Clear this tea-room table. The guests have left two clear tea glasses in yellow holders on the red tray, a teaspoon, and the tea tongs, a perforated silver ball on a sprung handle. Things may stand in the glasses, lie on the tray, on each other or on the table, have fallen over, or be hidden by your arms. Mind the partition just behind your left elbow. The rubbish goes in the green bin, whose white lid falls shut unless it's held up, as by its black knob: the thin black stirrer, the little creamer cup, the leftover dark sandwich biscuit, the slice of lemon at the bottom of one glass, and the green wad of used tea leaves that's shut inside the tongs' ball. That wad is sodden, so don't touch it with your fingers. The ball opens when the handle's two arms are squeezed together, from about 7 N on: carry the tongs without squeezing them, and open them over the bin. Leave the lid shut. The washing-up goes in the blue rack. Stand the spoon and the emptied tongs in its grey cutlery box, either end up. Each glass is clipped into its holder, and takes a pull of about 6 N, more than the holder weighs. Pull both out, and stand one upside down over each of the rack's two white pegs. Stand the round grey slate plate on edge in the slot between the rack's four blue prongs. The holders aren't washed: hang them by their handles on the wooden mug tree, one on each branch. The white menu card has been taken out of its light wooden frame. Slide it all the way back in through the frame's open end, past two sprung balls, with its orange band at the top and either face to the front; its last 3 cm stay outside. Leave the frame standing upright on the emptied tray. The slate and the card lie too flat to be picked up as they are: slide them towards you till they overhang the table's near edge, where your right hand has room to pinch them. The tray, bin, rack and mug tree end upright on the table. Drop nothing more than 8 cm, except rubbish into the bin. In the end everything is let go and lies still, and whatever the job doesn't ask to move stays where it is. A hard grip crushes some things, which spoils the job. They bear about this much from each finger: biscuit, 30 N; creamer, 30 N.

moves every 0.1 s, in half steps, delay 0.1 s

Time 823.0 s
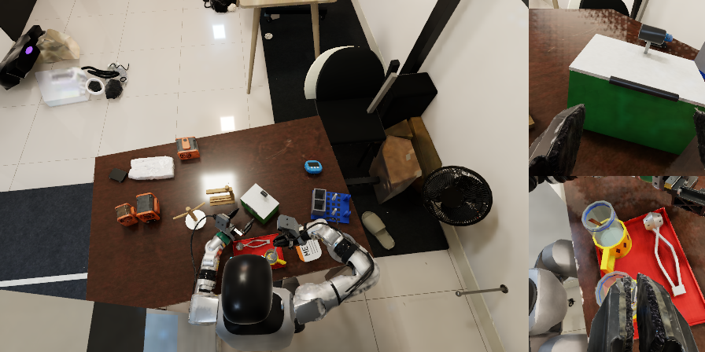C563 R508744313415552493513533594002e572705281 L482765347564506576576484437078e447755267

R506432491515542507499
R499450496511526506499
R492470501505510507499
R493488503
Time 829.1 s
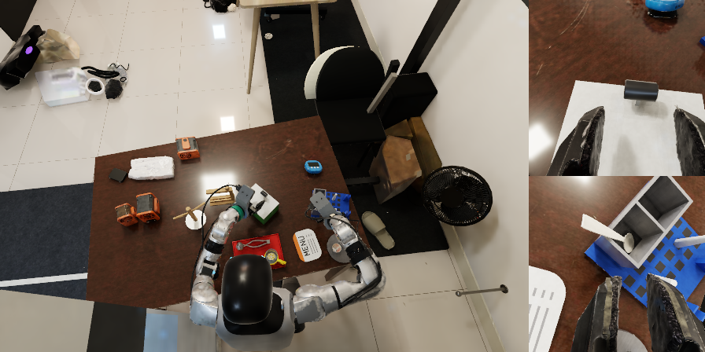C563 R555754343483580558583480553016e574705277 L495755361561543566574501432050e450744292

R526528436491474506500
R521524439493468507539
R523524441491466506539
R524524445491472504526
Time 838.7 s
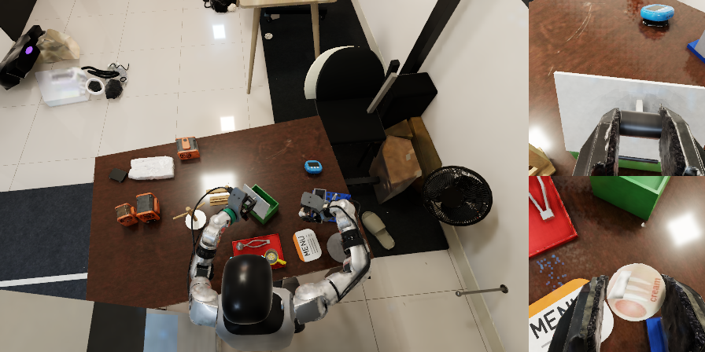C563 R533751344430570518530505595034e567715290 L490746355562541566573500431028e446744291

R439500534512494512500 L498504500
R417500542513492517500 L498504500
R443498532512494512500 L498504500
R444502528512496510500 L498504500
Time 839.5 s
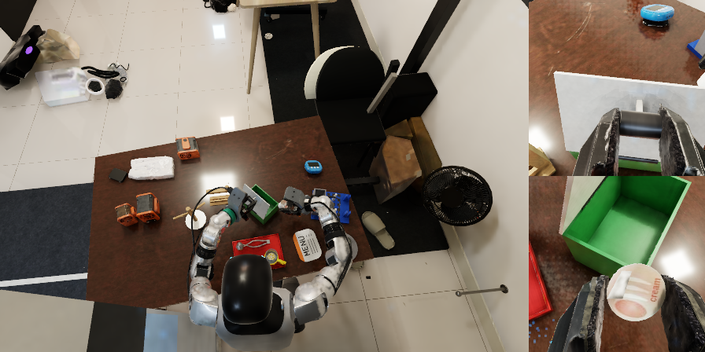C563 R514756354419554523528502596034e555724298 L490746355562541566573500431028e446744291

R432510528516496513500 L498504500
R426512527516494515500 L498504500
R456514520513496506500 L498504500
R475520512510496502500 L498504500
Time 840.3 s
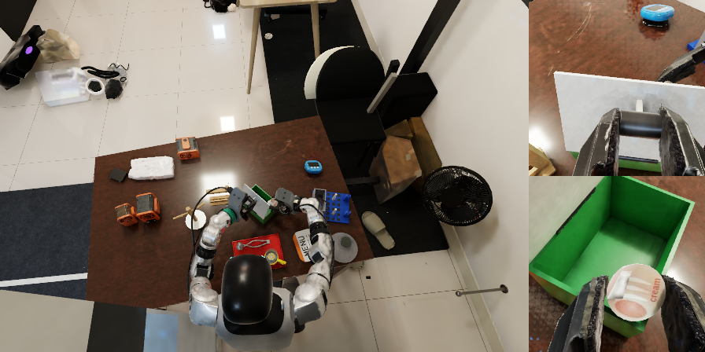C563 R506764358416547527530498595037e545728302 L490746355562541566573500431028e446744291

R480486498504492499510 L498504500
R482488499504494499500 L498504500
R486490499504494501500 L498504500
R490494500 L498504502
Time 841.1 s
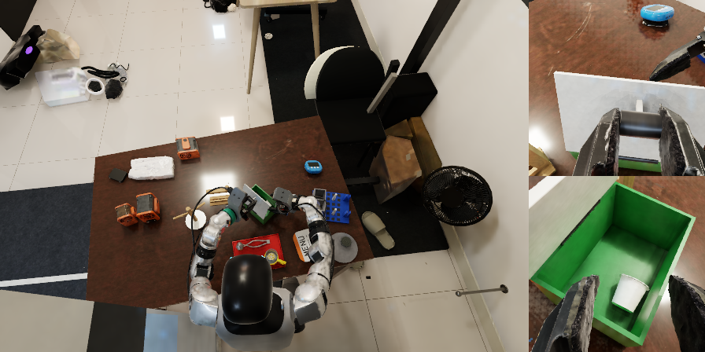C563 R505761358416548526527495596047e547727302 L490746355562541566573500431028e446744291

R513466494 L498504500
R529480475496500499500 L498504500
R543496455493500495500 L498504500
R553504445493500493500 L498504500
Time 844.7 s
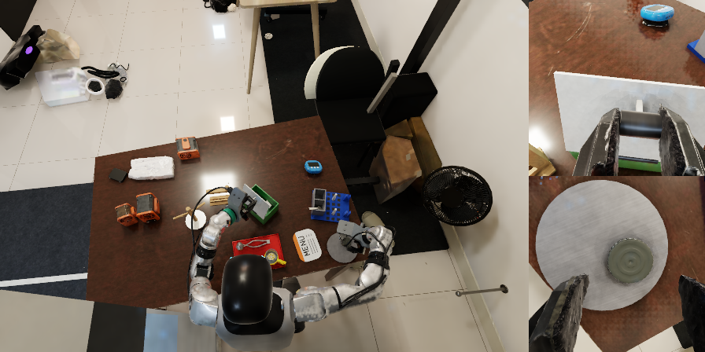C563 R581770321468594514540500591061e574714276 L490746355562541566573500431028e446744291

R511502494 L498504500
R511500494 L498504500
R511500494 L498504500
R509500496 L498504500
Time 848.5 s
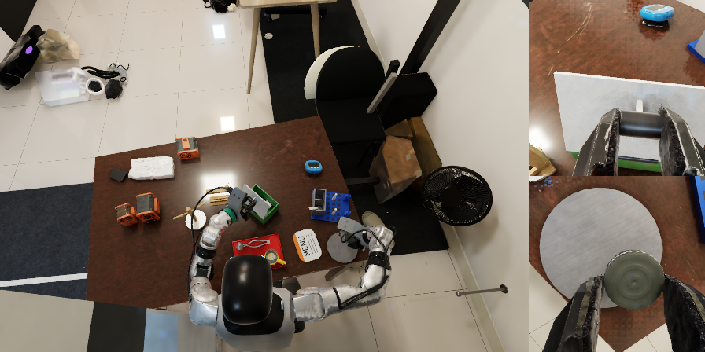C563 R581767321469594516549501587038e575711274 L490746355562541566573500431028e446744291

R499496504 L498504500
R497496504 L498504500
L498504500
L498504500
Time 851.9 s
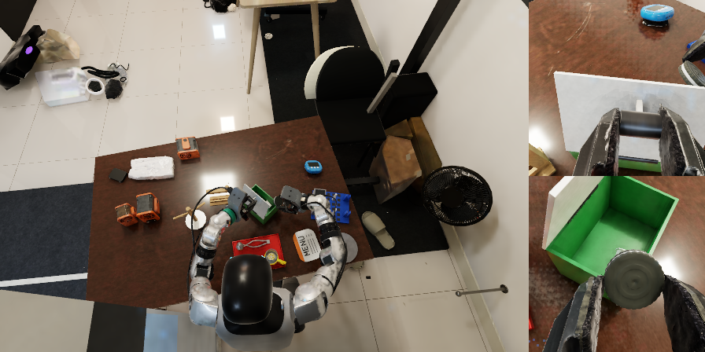C563 R512756357419552527529496596038e552726299 L490746355562541566573500431028e446744291

R431522512508490512500 L498504500
R462526507507492505500
R483528503506494499500 L498504500
R488516500505494497500 L498504500
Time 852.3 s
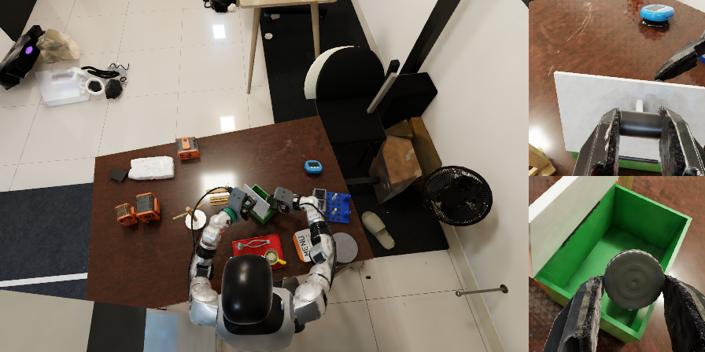C563 R505761358415547526528496596038e546728302 L490746355562541566573500431028e446744291

R488504500505494497500 L498504500
R486496498505494497514 L498504500
R486496498503494496514 L498504500
R484494497503494496510 L498504500
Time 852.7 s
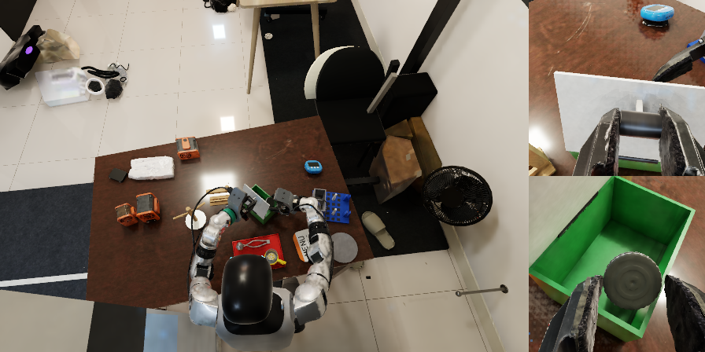C563 R505763358416546526528495596049e544729302 L490746355562541566573500431028e446744291

R486496498503494496500 L498504500
R488496500504494499500 L498504500
R492496501 L498504500
L498504500
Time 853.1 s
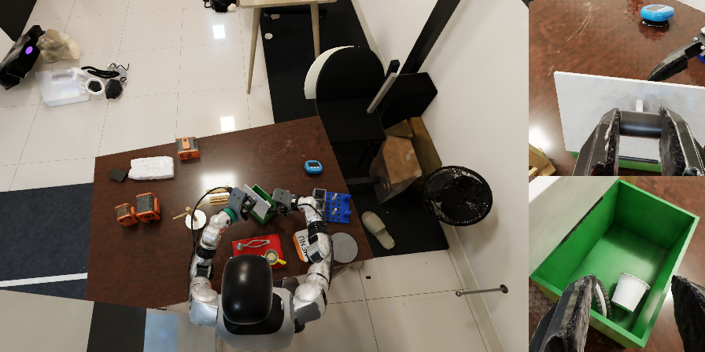C563 R503762358415547525525494597051e544728302 L490746355562541566573500431028e446744291

R507490497 L498504500
R513478496 L498504500
R516470493 L498504500
R514466492 L498504500
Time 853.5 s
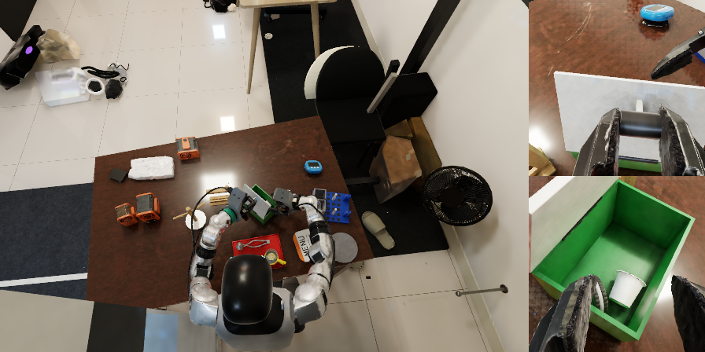C563 R505760358416549525524493597051e547728301 L490746355562541566573500431028e446744291

R518480467493494503494 L498504500
R523494443487486502494 L498504500
R525502427486480501488 L498504500
R520498424485478503488 L498504500
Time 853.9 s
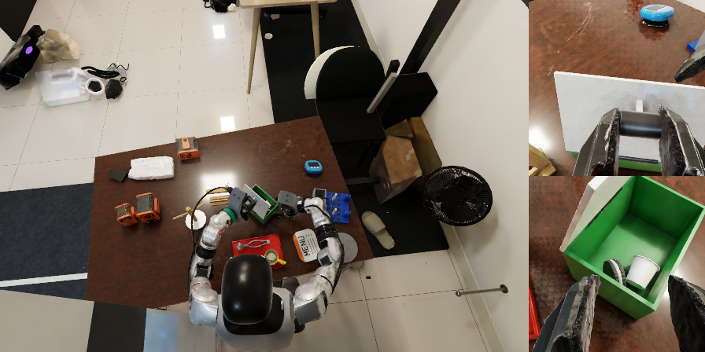C563 R510759351416551518520497598044e553728298 L490746355562541566573500431028e446744291

R518498422486478501488 L498504500
R515498428487480502488 L498504500
R503492425490480500492 L498504500
R494488422490480498500 L498504500
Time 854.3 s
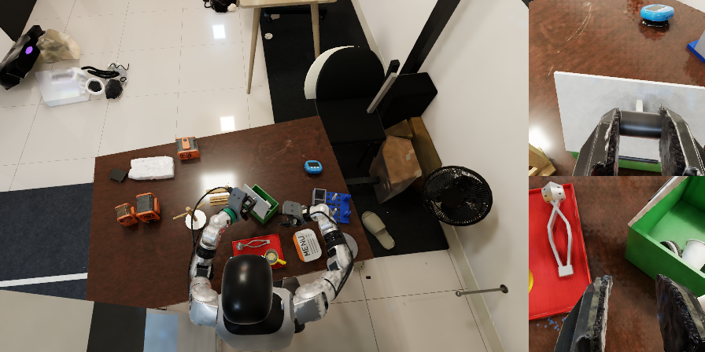C563 R513760337416554502505505600026e561728291 L490746355562541566573500431028e446744291

R492486433492484499500 L498504500
R477480439494488497500 L498504500
R466474439497488495500 L498504500
R464472441497488495500 L498504500
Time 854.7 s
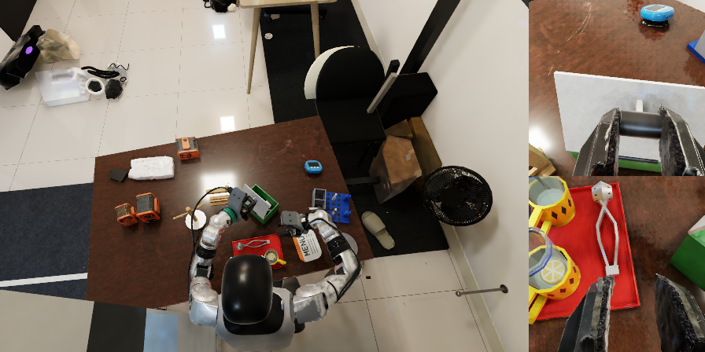C563 R511758326418556492496508600026e565726288 L490746355562541566573500431028e446744291

R458472440497490495500 L498504500
R457472443497492493500 L498504500
R457472443499492494500 L498504500
R470478462499494496500 L498504500
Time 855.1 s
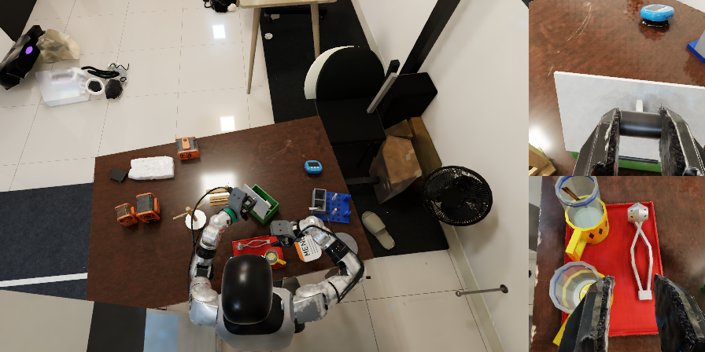C563 R503752315422561486489508599026e567723287 L490746355562541566573500431028e446744291

R477482469498496498500 L498504500
R480484476498498498500 L498504500
R478486474498498498500 L498504500
R482488478498498498500 L498504500
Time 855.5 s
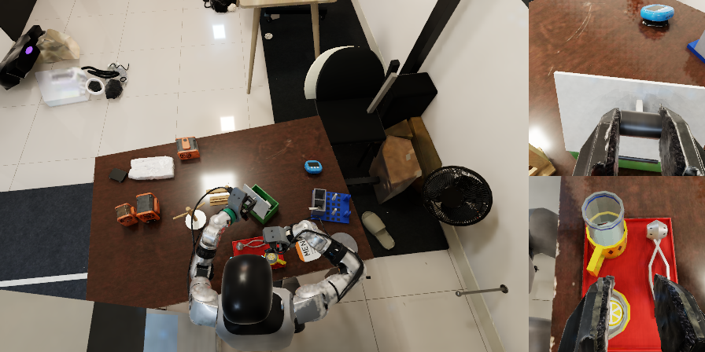C563 R499750310424563484485508599026e566722288 L490746355562541566573500431028e446744291

R485490483 L498504500
R488490488496500499500 L498504500
R488490488496500499500 L498504500
R488490490498498500500 L498504500
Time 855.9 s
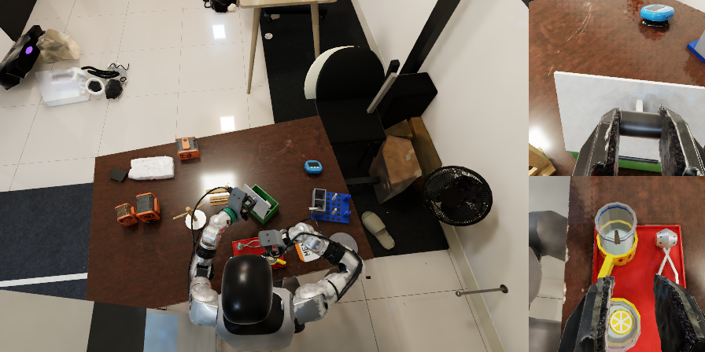C563 R497748307426564482484509598026e565721290 L490746355563541566573500431028e446744291

R488492488 L498504500
R490494490 L498504500
R495496495 L498504500
R498496502 L498504500
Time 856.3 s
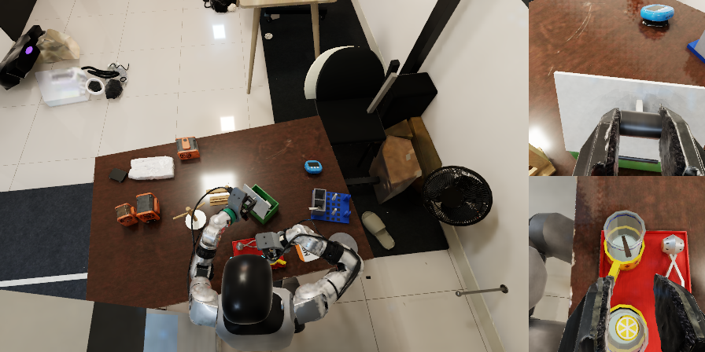C563 R495747305427565481482509598026e565721291 L490746355563541566573500431028e446744291

R497496504 L498504500
R497496504 L498504500
R497496504 L498504500
R499496504 L498504500
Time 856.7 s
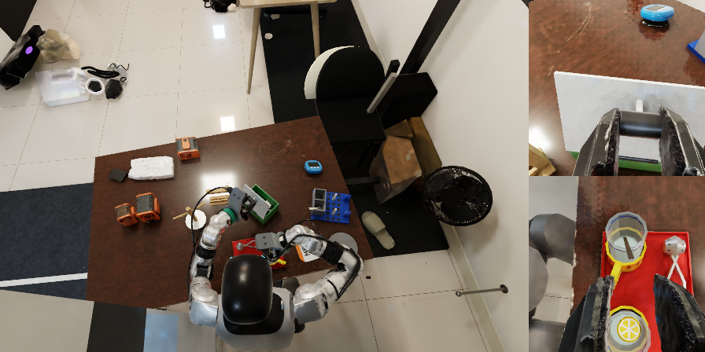C563 R495747305426565481483509598026e565721291 L490746355563541566573500431028e446744291

R499498504 L498504500
L498504500
L498504500
L498504500
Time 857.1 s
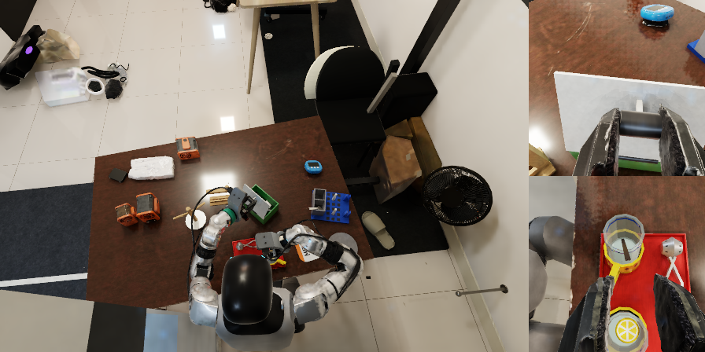C563 R495747305426564481483509598026e564722291 L490746355563541566573500431028e446744291

hold
L498504500
R490510498503498496500 L498504500
R479520494505494493500 L498504500
R473530491508494489500 L498504500
R475536493510494488500 L498504500
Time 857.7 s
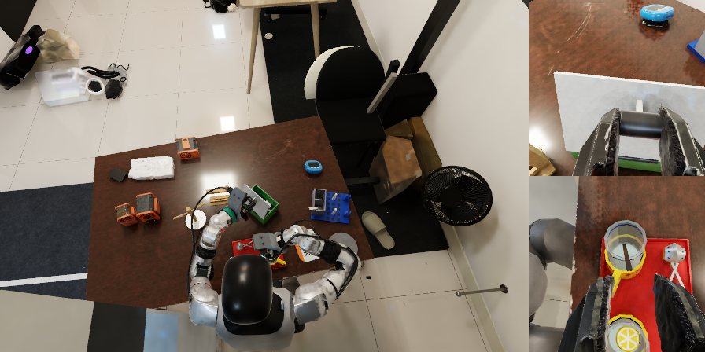C563 R492748304426565480482509598026e562723293 L490746355563541566573500431028e446744291

R477534492510494488500 L498504500
R479530494510494490500 L498504500
R487522496508496491500 L498504500
R492516499507496493500 L498504500
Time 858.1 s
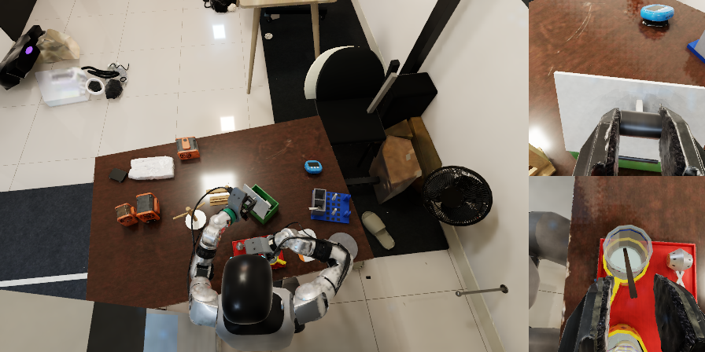C563 R487753303430569481479506598026e558725296 L490746355563541566573500431028e446744291

R498510502505498495500 L498504500
R498506502 L498504500
R500504502505500497474 L498504500
R502502502504500499474 L498504500
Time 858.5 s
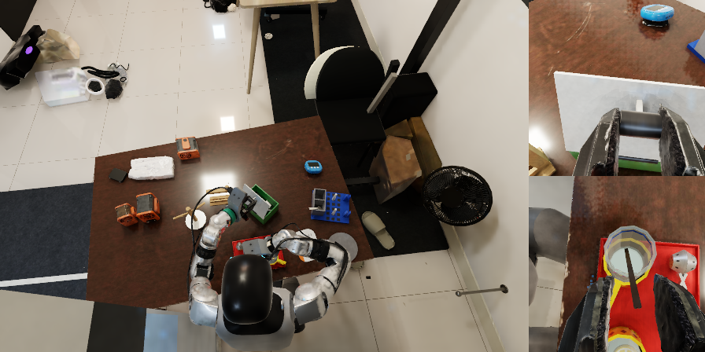C563 R487754302432570481478505597013e557725297 L490746355563541566573500431028e446744291

R502502502504498499487 L498504500
L498504500
L498504500
L498504500
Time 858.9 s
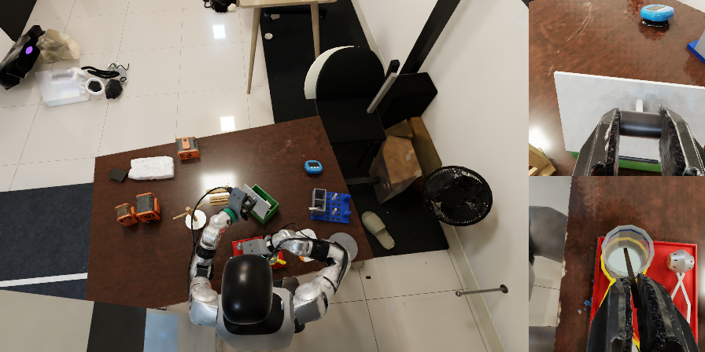C563 R487754303432571482478504597003e557725297 L490746355563541566573500431028e446744291

R515474505493510503498 L498504500
R529446507485520505498 L498504500
R531430506477528512498 L498504500
R524434502473530513498 L498504500
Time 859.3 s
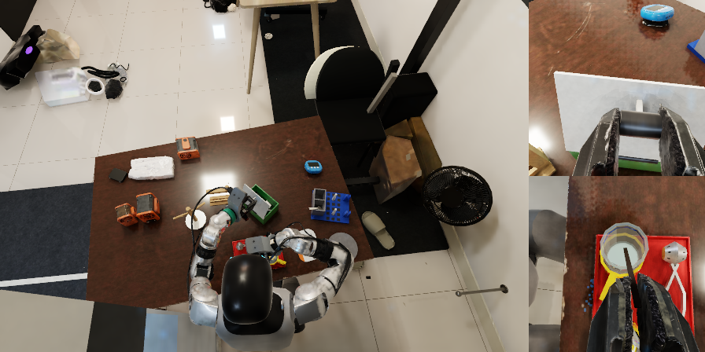C563 R491748304429569485487509599003e559724295 L490746355563541566573500431028e446744291

R520440500473532515498 L498504500
R518442499473532515498 L498504500
R513462498480520511498 L498504500
R505480497489508506498 L498504500
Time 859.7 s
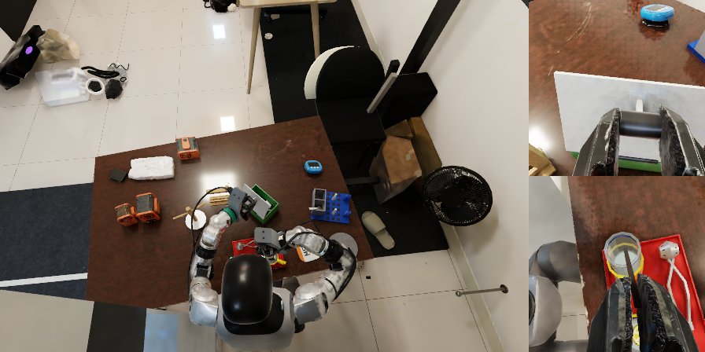C563 R493740305422562489502520598003e561724293 L490746355563541566573500431028e446744291

R500494498495502503498 L498504500
L498504500
L498504500
L498504500
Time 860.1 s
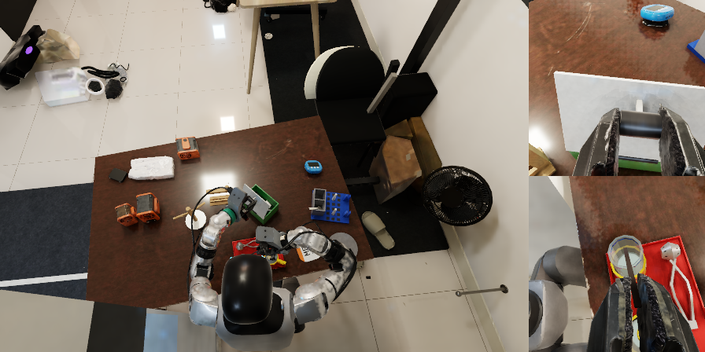C563 R494739304421561489503522598003e561724293 L490746355563541566573500431028e446744291

L498504500
L498504500
L498504500
L498504500
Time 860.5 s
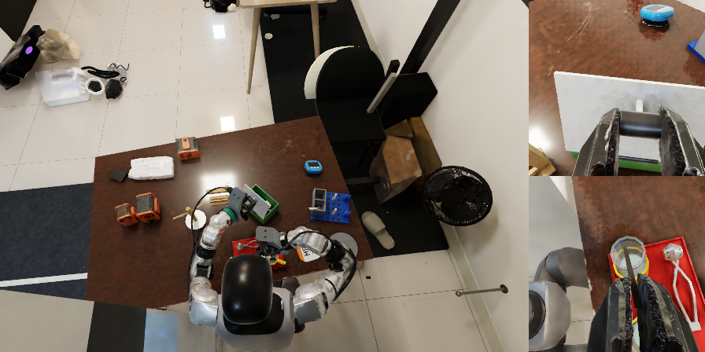C563 R494739304421560489503523597003e562724292 L490746355563541566573500431028e446744291

R520496524503508496498
R538494548505514495498 L498504500
R553492567507520493498 L498504500
R539494554509516496498 L498504500
R539494554509516496498 L498504500
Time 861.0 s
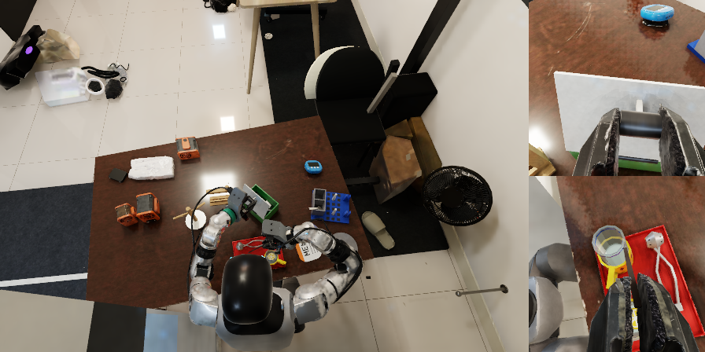C563 R500738312422562496512521597003e565720291 L490746355563541566573500431028e446744291

R544492559509516494498 L498504500
R558490572510522492498 L498504500
R543494553507516493498 L498504500
R541494552509514494498 L498504500
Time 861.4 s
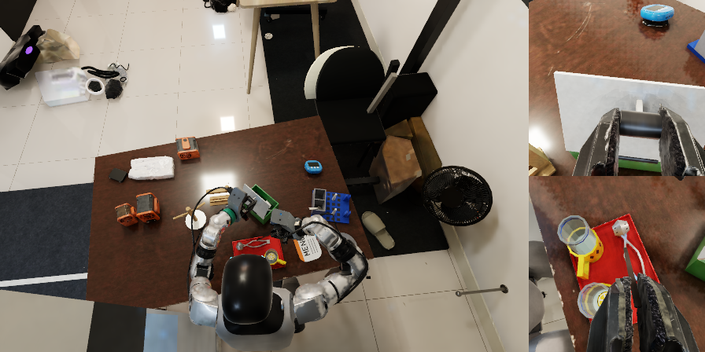C563 R508736321424564506523518596003e568716289 L490746355563541566573500431028e446744291

R546492559510516492498 L498504500
R558490572512520490498 L498504500
R543494553507516493498 L498504500
R539498556509516496498 L498504500
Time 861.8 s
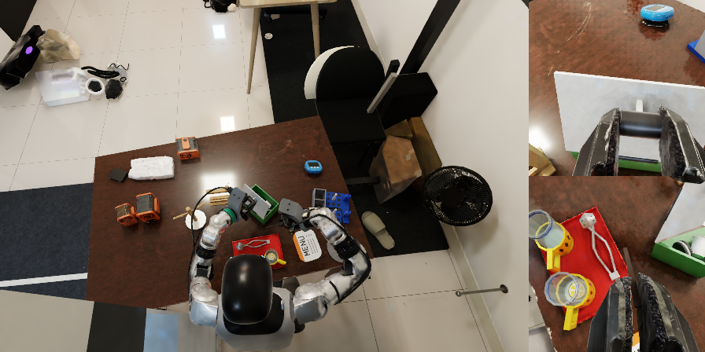C563 R515735330427566515532513594003e568714289 L490746355563541566573500431028e446744291

R539502566511518498498 L498504500
R535502563513516498498 L498504500
R520514567513514504498 L498504500
R506522570515514509498 L498504500
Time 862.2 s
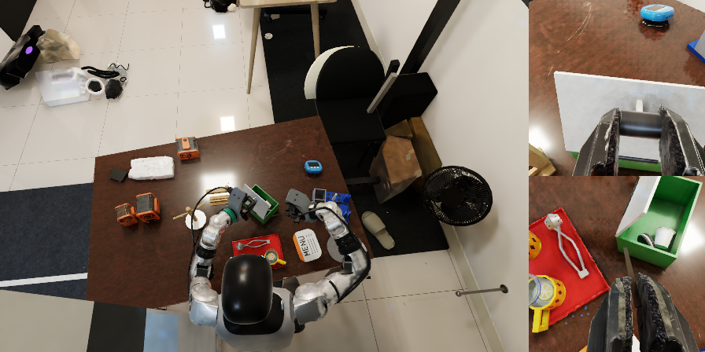C563 R519737340428564525540510591003e567715290 L490746355563541566573500431028e446744291

R483534570515512517498 L498504500
R474544562515510521498 L498504500
R471538546513504519498 L498504500
R466538541515504519498 L498504500
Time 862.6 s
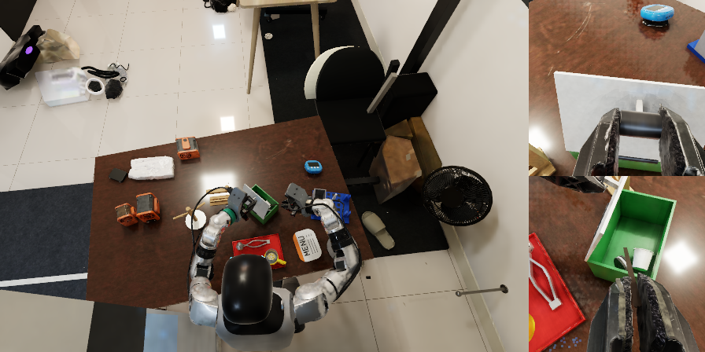C563 R515743349422554531543511589003e563722293 L490746355563541566573500431028e446744291

R459540537515502519498 L498504500
R449546537514500523498 L498504500
R469530527512500514498 L498504500
R471536525512500512498 L498504500
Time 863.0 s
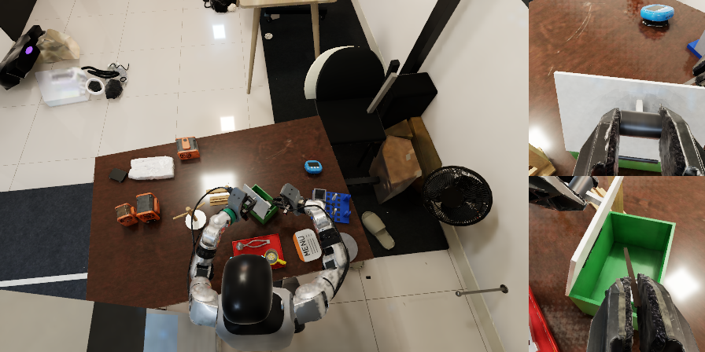C563 R506752356415539536544513589003e554730295 L490746355563541566573500431028e446744291

R465540526514498515498 L498504500
R463542524512498514498 L498504500
R483534515509498506498
R497528508508498499498 L498504500
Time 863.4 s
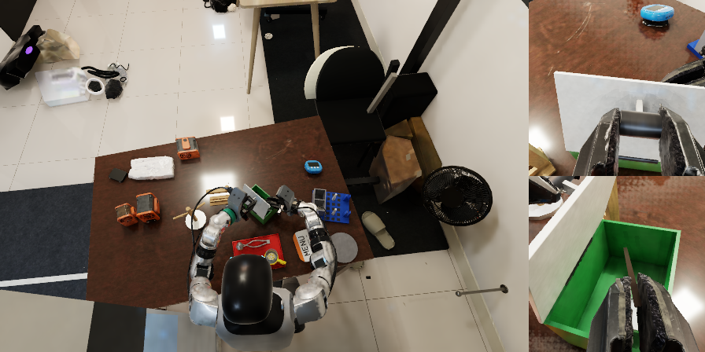C563 R502760359412529538544513589003e547734297 L490746355563541566573500431028e446744291

R496516501507496497498 L498504500
R496502501505496497498 L498504500
R494492501505494497514 L498504500
R492490501505494497514 L498504500
